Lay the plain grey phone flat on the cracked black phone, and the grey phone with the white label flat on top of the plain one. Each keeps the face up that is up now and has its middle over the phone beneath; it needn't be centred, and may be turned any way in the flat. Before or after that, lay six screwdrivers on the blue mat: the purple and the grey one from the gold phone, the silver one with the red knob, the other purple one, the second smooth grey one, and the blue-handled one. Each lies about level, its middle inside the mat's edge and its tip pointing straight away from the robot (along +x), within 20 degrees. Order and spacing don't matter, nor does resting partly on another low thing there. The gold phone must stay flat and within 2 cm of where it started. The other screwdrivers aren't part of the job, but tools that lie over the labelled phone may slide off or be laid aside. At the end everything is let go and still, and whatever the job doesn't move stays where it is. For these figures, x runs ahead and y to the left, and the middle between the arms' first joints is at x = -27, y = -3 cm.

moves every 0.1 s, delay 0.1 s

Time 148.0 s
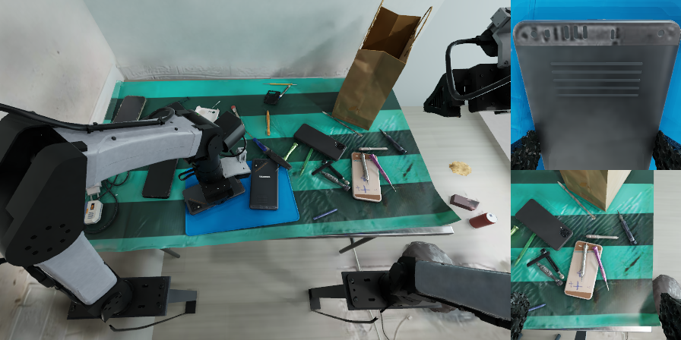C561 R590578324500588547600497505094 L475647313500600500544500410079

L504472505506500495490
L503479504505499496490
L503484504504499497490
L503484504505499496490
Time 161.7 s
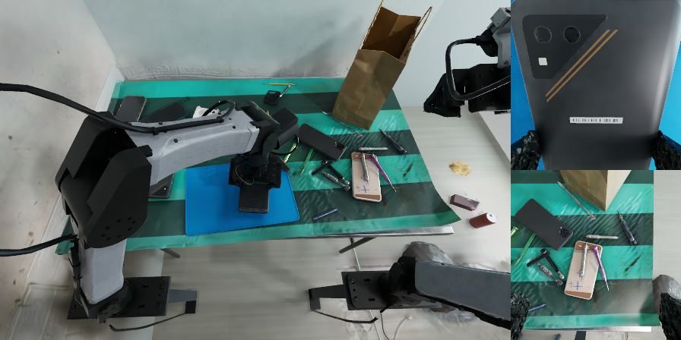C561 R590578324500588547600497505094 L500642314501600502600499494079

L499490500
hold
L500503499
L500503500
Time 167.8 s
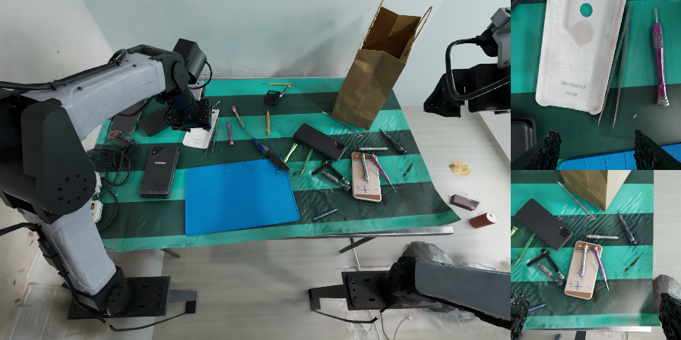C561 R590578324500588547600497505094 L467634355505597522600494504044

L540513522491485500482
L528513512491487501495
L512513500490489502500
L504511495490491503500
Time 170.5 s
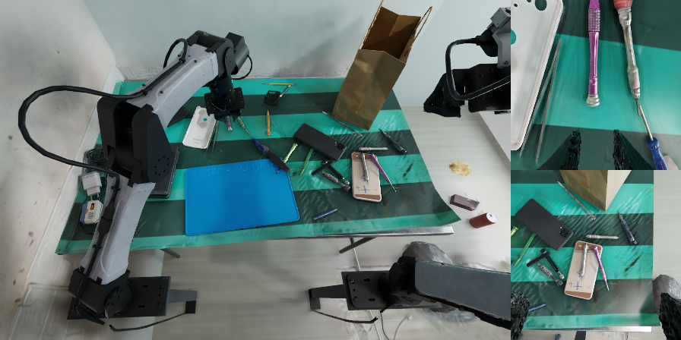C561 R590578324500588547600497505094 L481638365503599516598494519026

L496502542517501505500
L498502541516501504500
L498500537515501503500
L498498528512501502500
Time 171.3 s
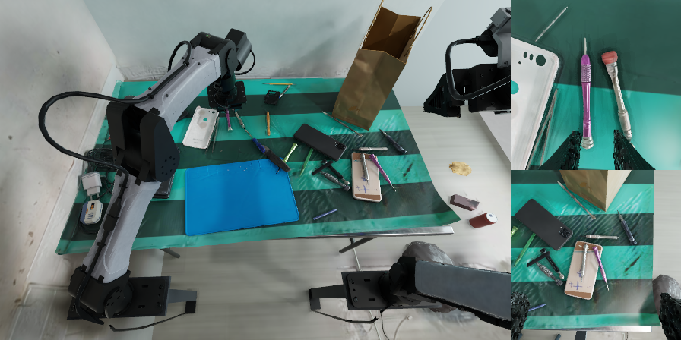C561 R590578324500588547600497505094 L481638374499596529599496516026

L497499512505499501500
L497500510504500500500
L498501507
L498501504
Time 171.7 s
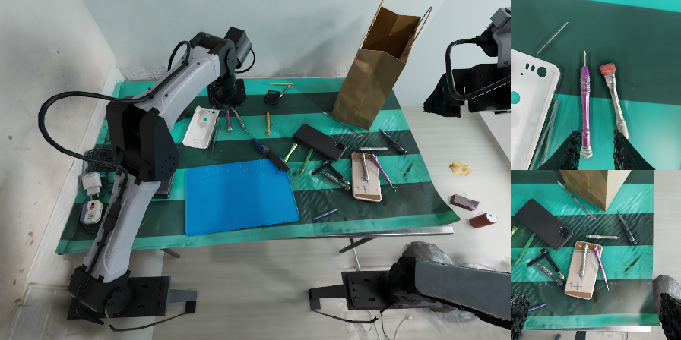C561 R590578324500588547600497505094 L480639377498595532599496516026

hold
L501496500
L501496499
L501496499
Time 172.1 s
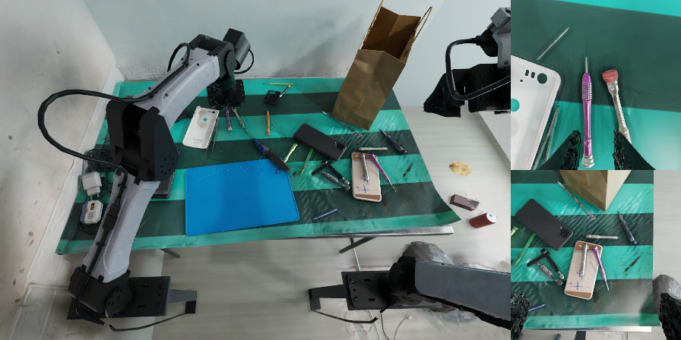C561 R590578324500588547600497505094 L480640378498594533599496516026

L501496499
L501496499
L501496499
L501496499
L501496499
L499506499498500501500
L498516499496499502500
L496526498494499503500
L495541495491499504500
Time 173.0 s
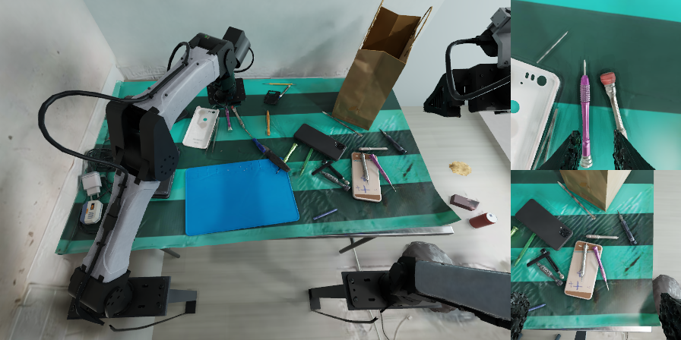C561 R590578324500588547600497505094 L481638379499594535599495516026

L493547490489499505500
L493543490489499505500
L493532491491499503500
L494525493493499503500
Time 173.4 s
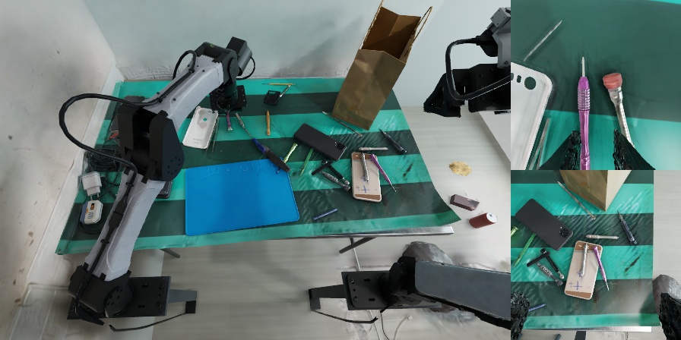C561 R590578324500588547600497505094 L480647379497595530599498517026

L494520493494499502500
L494519493494499502500
L494520492494499502500
L494520492494499502500
L494520492494499502500
L495518492494499502500
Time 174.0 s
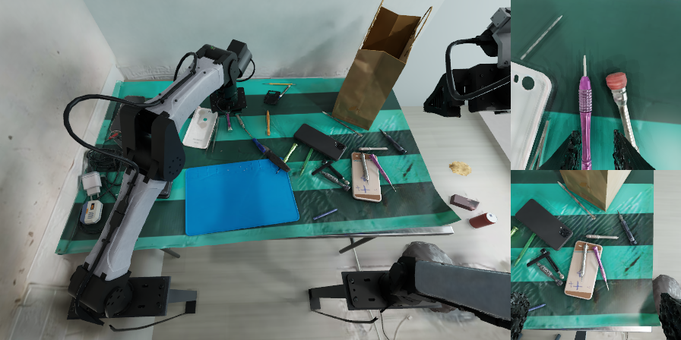C561 R590578324500588547600497505094 L480648378496596529599499517026

L495517493494499502500
L497515494495500502500
L498509496497500501500
hold
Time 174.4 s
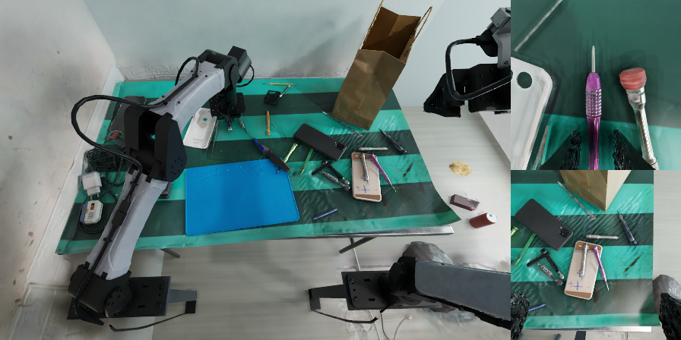C561 R590578324500588547600497505094 L479652377494597525599501517026

L500500500
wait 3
L500500500500500500474
L500500500500500500474
L500500500500500500492
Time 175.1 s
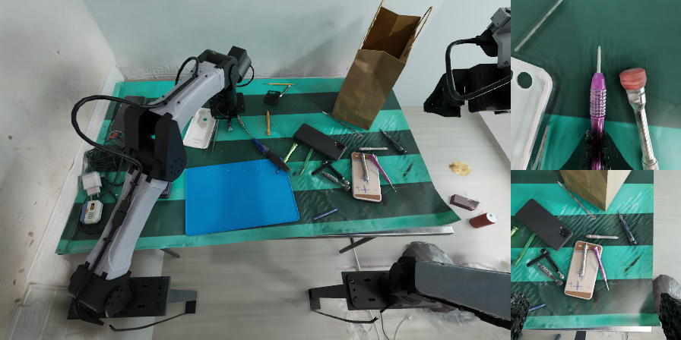C561 R590578324500588547600497505094 L478652377494597525598501517007

L501501499500500500493
L501500499500500500493
L501500499500500500493
L502493500501500499493
L502485502503500499493
L503474503505500498493
L504463505507500497493
L504460505508500497493
L504456506508500496493
L504457506508500496493
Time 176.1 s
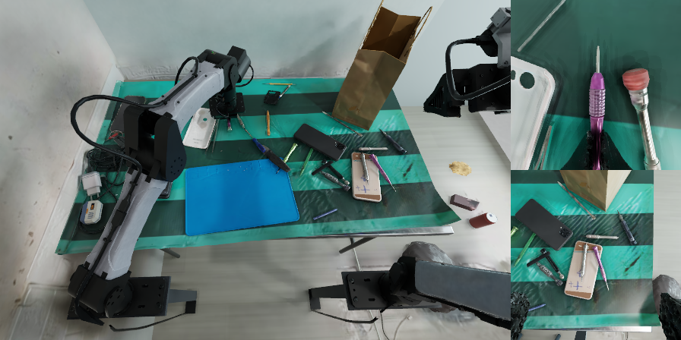C561 R590578324500588547600497505094 L478652377494597525598502517007

L504457507509500496493
L504457507509500496493
L504458507508500496493
L505460508508500496493
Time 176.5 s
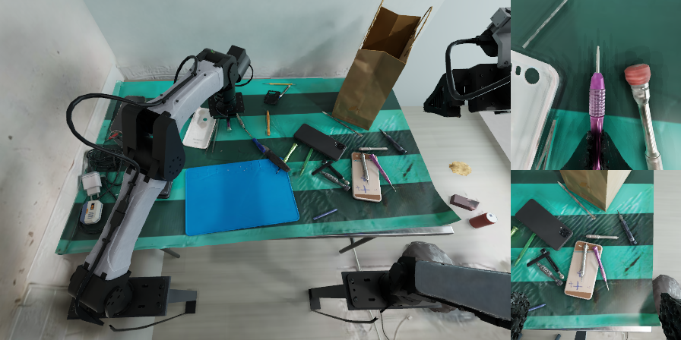C561 R590578324500588547600497505094 L478651376494597525598502517007

L505462508508500496493
L504465507508500497493
L504471505506500497493
L502482503504500498493
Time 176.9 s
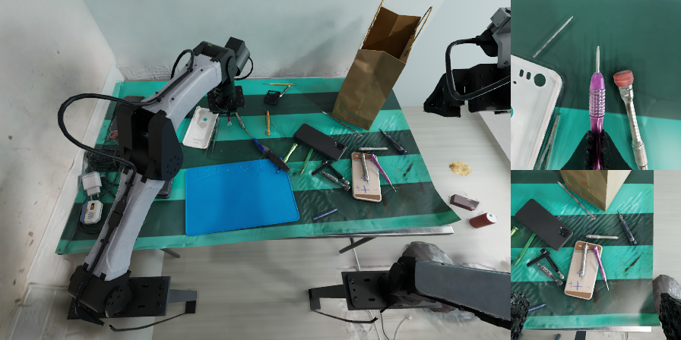C561 R590578324500588547600497505094 L479642378497595531598498517007

L501497500
L501507499
L501509499
L500509499
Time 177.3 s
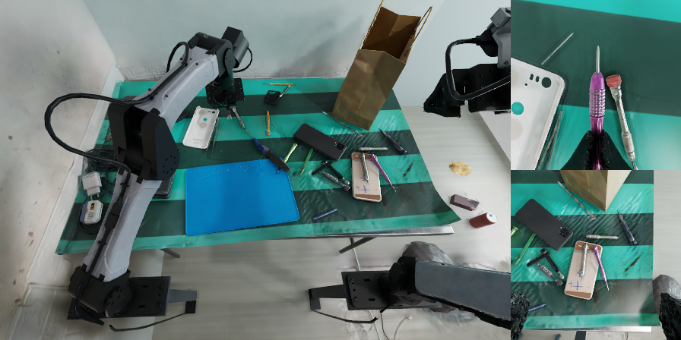C561 R590578324500588547600497505094 L479639379498595533598497517007

L500508499
L500508499
L500508499
L500508499
L500507500
L501506500
L500505500
L498502491
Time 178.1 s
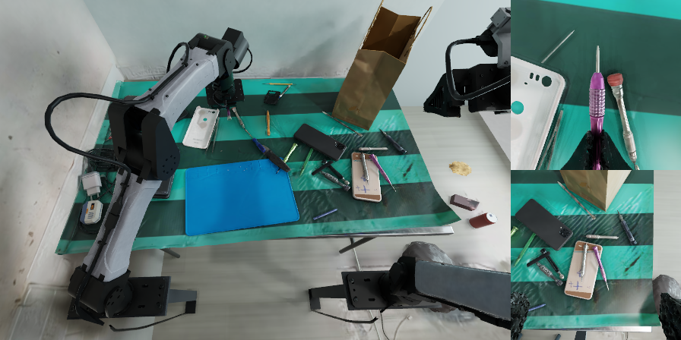C561 R590578324500588547600497505094 L479640378497595532598497517007

L496498483500501500493
L492483464503502499493
L493456459511503495493
L495443452516505492493
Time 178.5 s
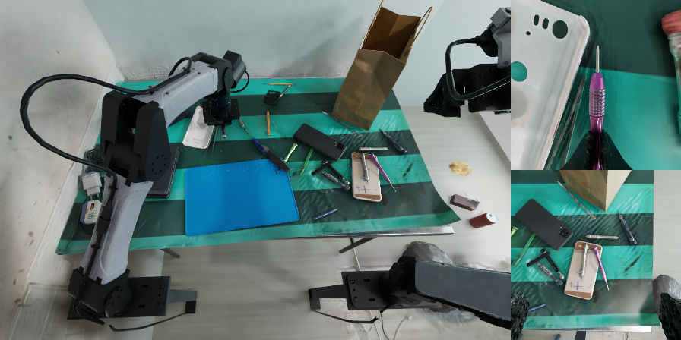C561 R590578324500588547600497505094 L472649362491598518598505517007

L499444450519506490493
L498463445517506491493
L495481441514506493493
L493492439512506494493
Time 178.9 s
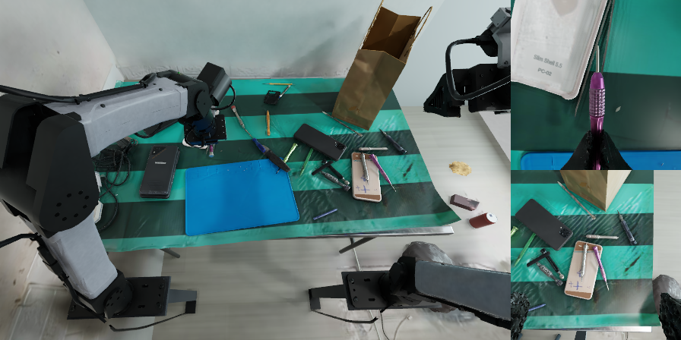C561 R590578324500588547600497505094 L468639338498596528599499511007

L493494439511505494493
L494496447510504495493
L495499454508503496493
L496507471504501498493
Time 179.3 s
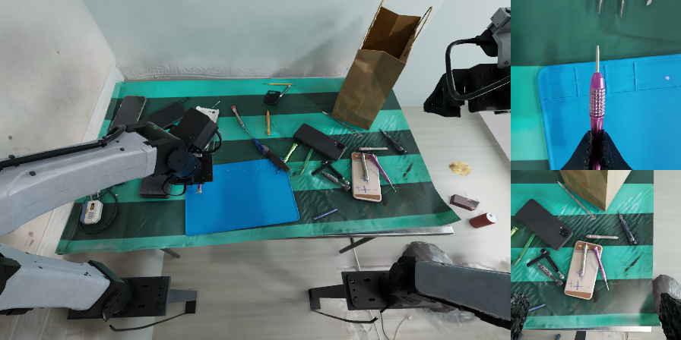C561 R590578324500588547600497505094 L463642314503595531600496503007

L496514483500499501493
L499514496499498502493
L501513501498499503493
L501513502498499503493
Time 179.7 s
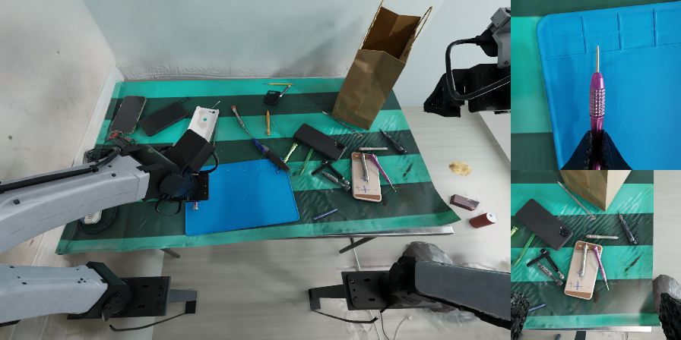C561 R590578324500588547600497505094 L462647308501596527600498503007

L500512502498499503493
L501506503
L501505503500500501493
L502502504
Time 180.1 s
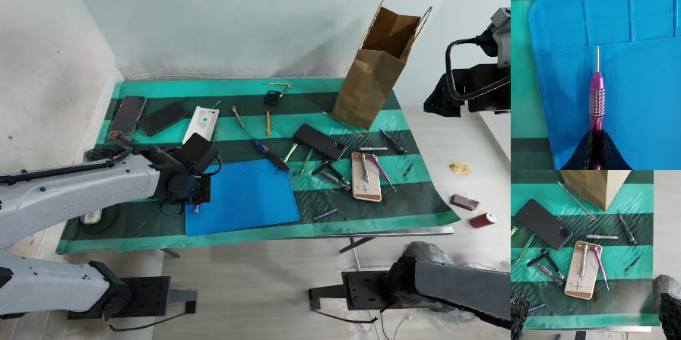C561 R590578324500588547600497505094 L462650307499597524600500503007

L501502503
L501500503
L502499504
L502499504502500501515
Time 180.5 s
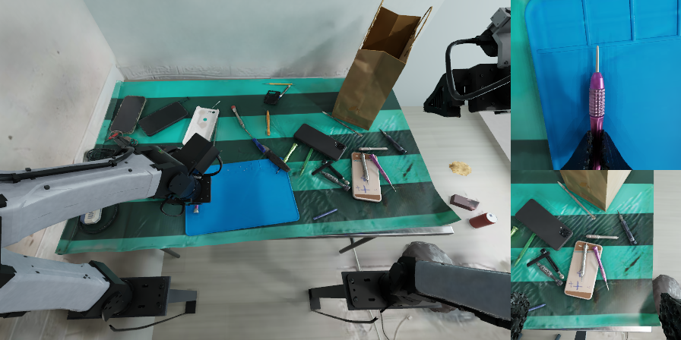C561 R590578324500588547600497505094 L462651307498597523600501503007

L502499504502500501515
L501499504501500501512
L501499503
L501498503
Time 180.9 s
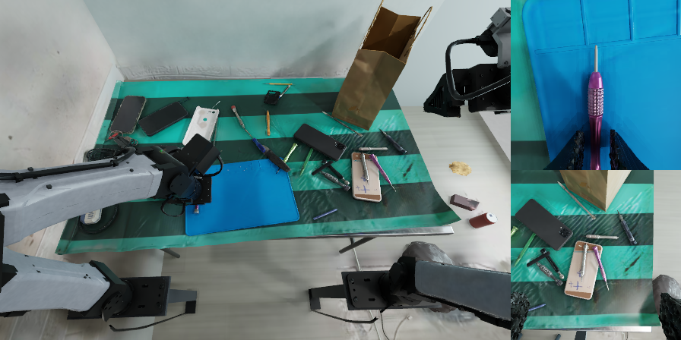C561 R590578324500588547600497505094 L462651307498597523600502503021

L501497504
L501497504
L501498503
hold
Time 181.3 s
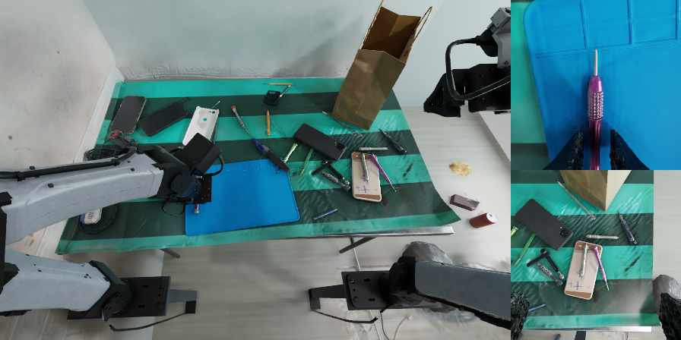C561 R590578324500588547600497505094 L462651308497597524600502503021

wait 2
L501490502504499497500
L502481503507500496500
L505462508513499492500
L507446513519499488500
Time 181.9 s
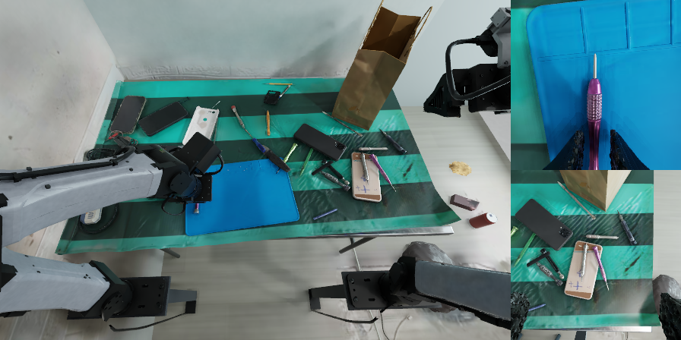C561 R590578324500588547600497505094 L462648309499596528600499504021

L511447529518497488500
L514456544515494489500
L519475563509490492500
L519490575505487494500
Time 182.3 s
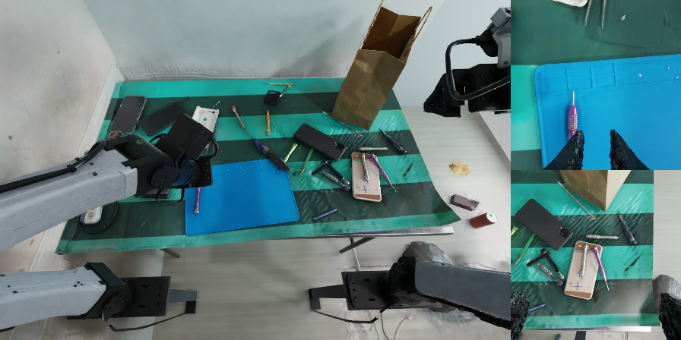C561 R590578324500588547600497505094 L468633321508589544599487507021

L520502580502486495500
L520504580501486495500
L520502580501485495500
L518502579500485496500
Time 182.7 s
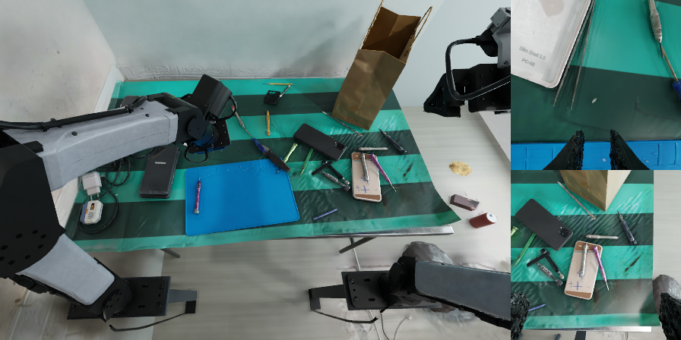C561 R590578324500588547600497505094 L476634349506588546596483521021

L513506570498485498500
L508511560495486499500
L502513542493488501500
L497513528493490502500
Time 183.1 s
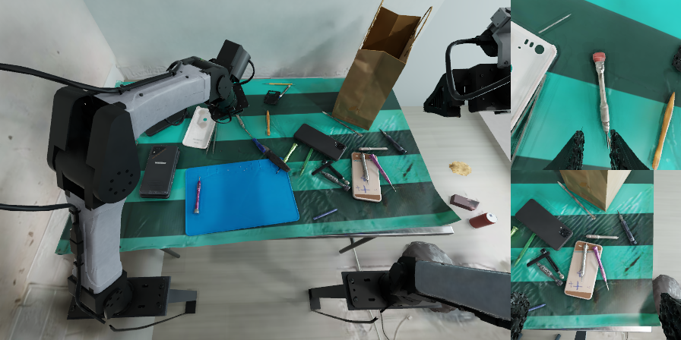C561 R590578324500588547600497505094 L485635375504586550592477532021

L492513512492492503500
L490512505493494503500
L489512499493496503500
L488511496494497503500
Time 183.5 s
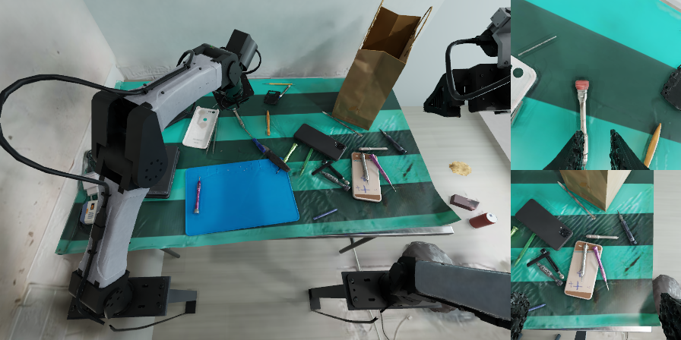C561 R590578324500588547600497505094 L486635380502588548590477538021

L488511495495498503500
L489510496495498502500
L490509497496499502500
L490509497496499502500
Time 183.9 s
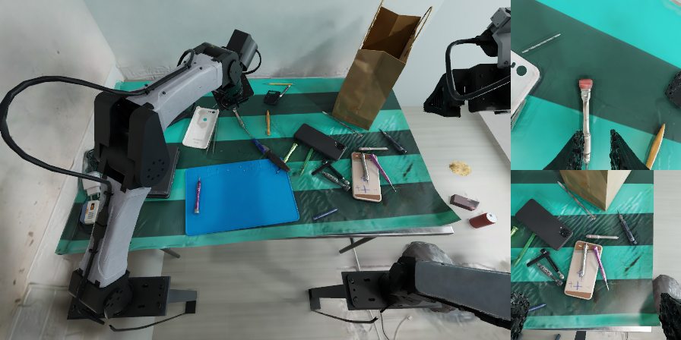C561 R590578324500588547600497505094 L485636379501588547590479539021

L492508498497499502500
L495507498
L498505498
hold
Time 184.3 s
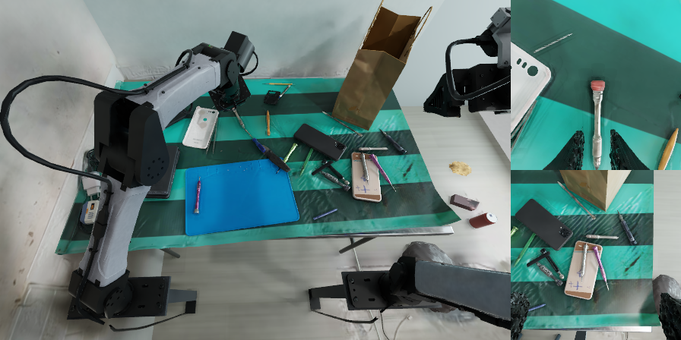C561 R590578324500588547600497505094 L483638379499590544589481541021

hold
hold
L506507503499501501500
L511515506497502501500
L513524506495502502500
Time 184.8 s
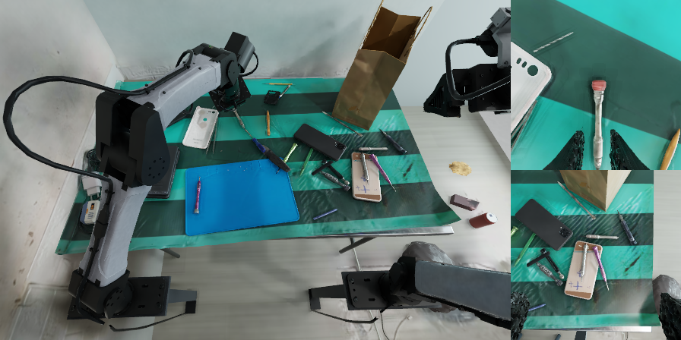C561 R590578324500588547600497505094 L484639380499590544589481541021

L511531501493502503500
L506528495493502503500
L503521492494501502500
L503512492496501501500
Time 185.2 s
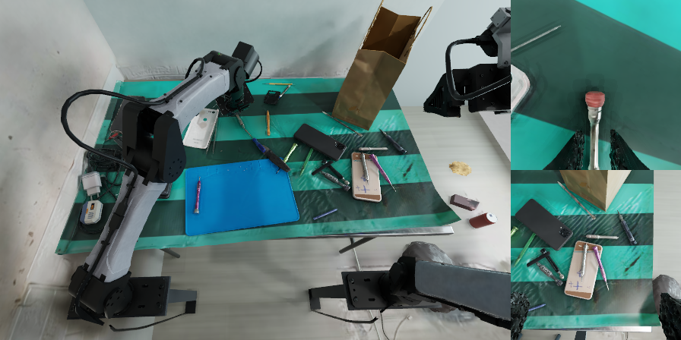C561 R590578324500588547600497505094 L484649381496592538590487542021

L505507495
L505507496
L505508496498501500500
L505508496
L505508496
L506505497
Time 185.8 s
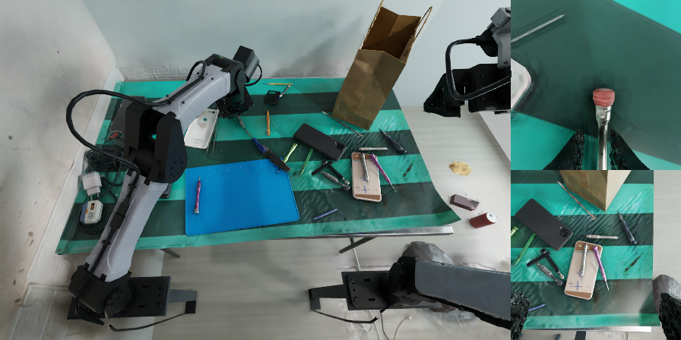C561 R590578324500588547600497505094 L484651381495593537590488542021

L506501497
L506500497
L506500498
L505500498
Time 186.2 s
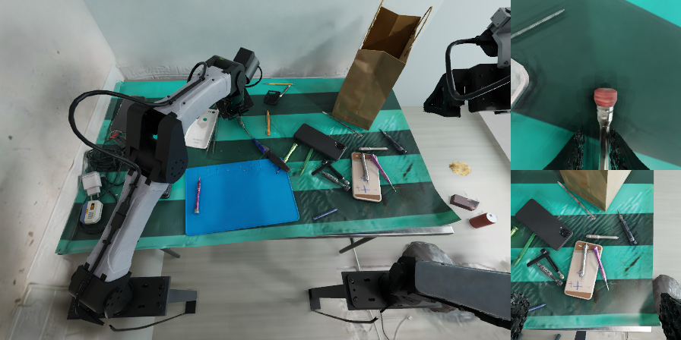C561 R590578324500588547600497505094 L484652381495593537590488542021

L504499499
L502500499
hold
hold
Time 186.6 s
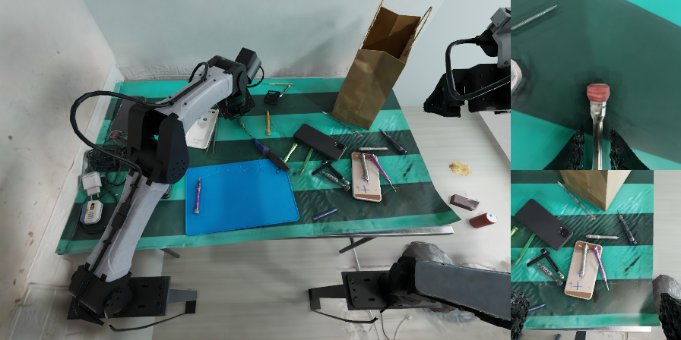C561 R590578324500588547600497505094 L485651381495593537590488541021

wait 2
L500501498
L500501498
hold
L500502499
L499503499
L499502499
hold
L499502500499500500478
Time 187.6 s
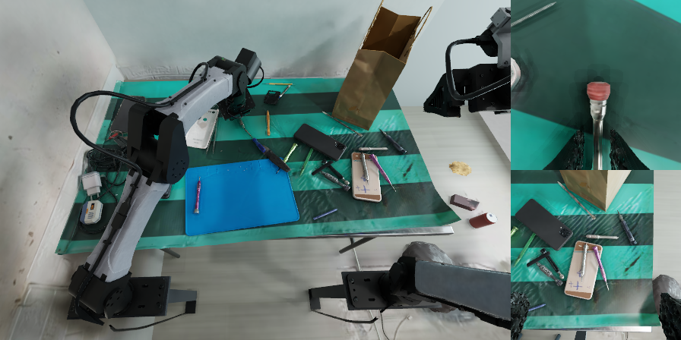C561 R590578324500588547600497505094 L486652380496593537590488541021

L499502499499500500478
L499501500500500500494
L500501501500500500495
L499501500500500501495
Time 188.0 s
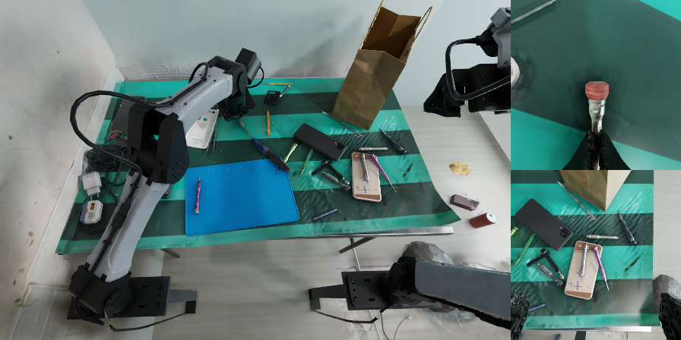C561 R590578324500588547600497505094 L486652380496593536590488541006

L499492501501500500495
L500484503503500499495
L501472504505500498495
L502461506507500497495
L502458506508500497495
L502455507508500497495
L502455507508500497495
L502456507508500497495
L503456508509500497495
L503456509509500496495
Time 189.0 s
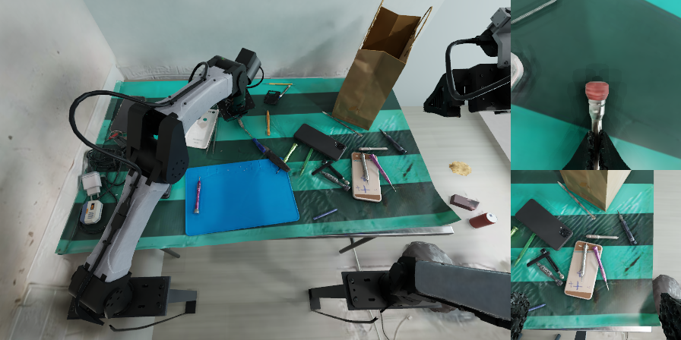C561 R590578324500588547600497505094 L485651380496593536590488541006

L503456509509500496495
L503457508509500497495
L502462507508500497495
L501473506506500498495
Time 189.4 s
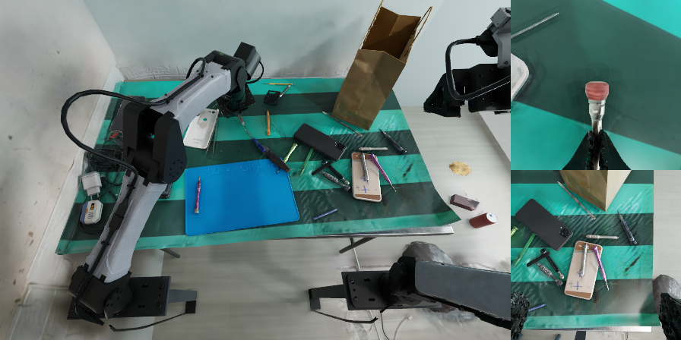C561 R590578324500588547600497505094 L486644381498592540590484541006

L501488504503500500495
L500501502
L500506502
L499510500
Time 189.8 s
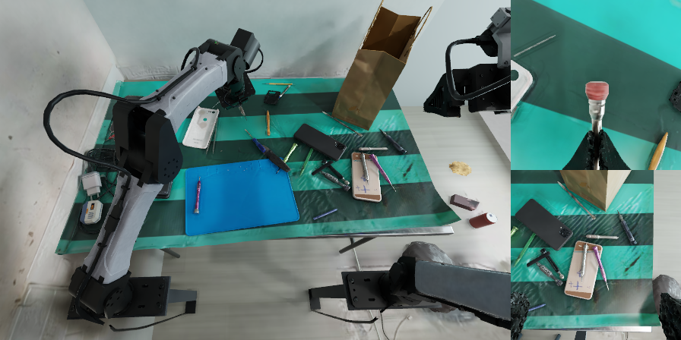C561 R590578324500588547600497505094 L486638382500590543590481540006

L499510500
L499512500
L500511499
L500511499
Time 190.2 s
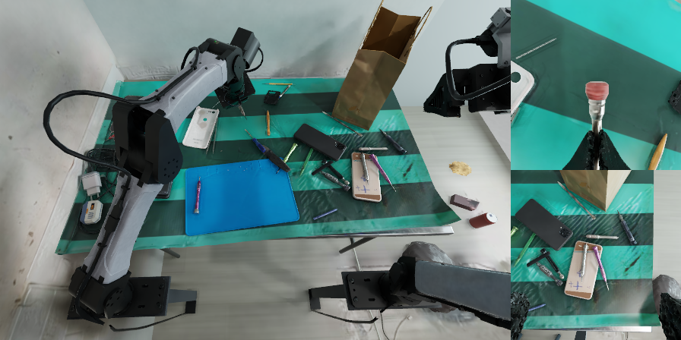C561 R590578324500588547600497505094 L486637382499590544590481540006

L500511499
L500509499
L500506500
L501502500
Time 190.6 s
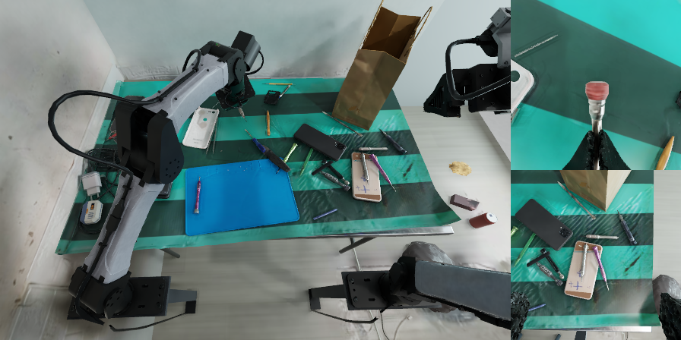C561 R590578324500588547600497505094 L486640382498590543590483541006

hold
hold
hold
hold
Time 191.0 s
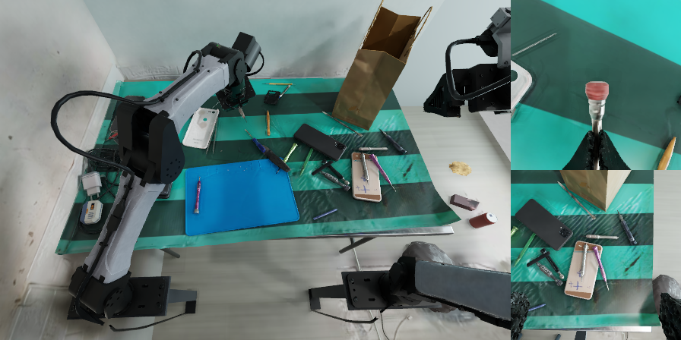C561 R590578324500588547600497505094 L486640382498590543590483540006

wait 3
L502498494498507501495
L504496488496513502495
L509493475492527506495
L514489462487539509495
L520482448485551514495
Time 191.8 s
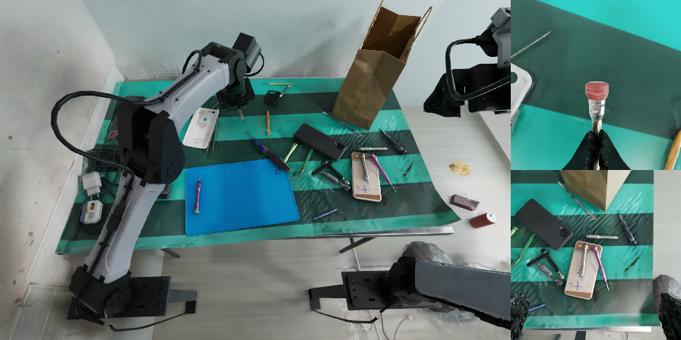C561 R590578324500588547600497505094 L487641378499593538597491524006

L524474441486560516495
L525474438490566516495
L522473435492569515495
L520470436496570509495
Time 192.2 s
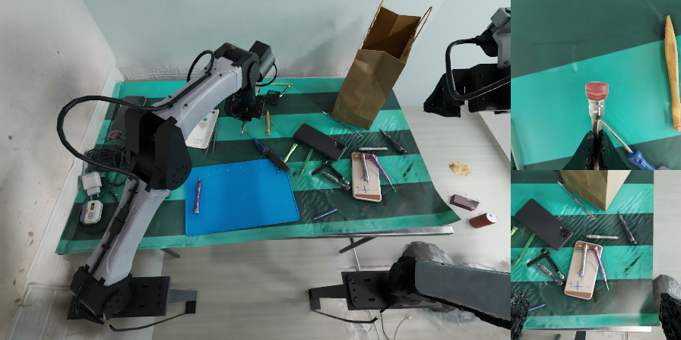C561 R590578324500588547600497505094 L495641362498597523593510465006

L521467442499570502495
L524473446500570495495
L530479451500570489495
L533485451499570487495
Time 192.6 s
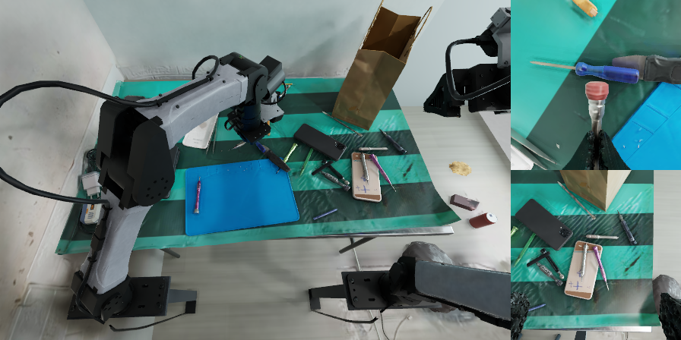C561 R590578324500588547600497505094 L499637343504599513549509413006

L534486449497571487495
L534486446496571487495
L533485443494571488495
L528485438493571490495
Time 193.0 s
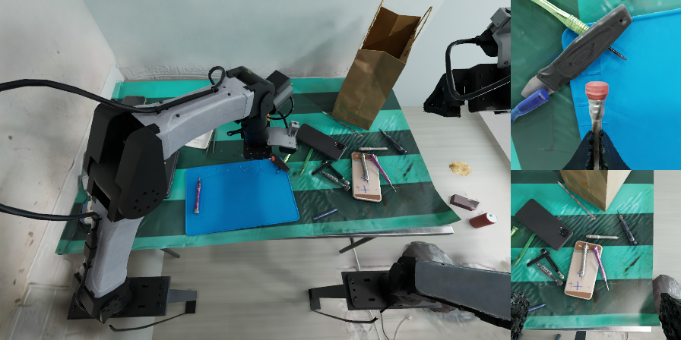C561 R590578324500588547600497505094 L509639330515599500483503401006

L523486434491570493495
L520488433489570496495
L518493433488569498495
L510508437486561503495
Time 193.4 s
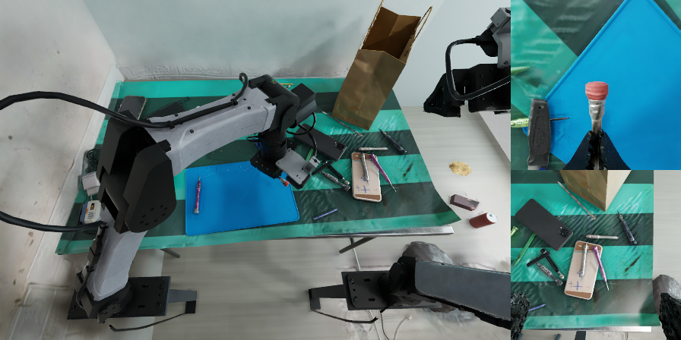C561 R590578324500588547600497505094 L520635314514598489424503436006

L501519439484554508495
L492523454484538510495
L487523467485524510495
L484519477487512509495
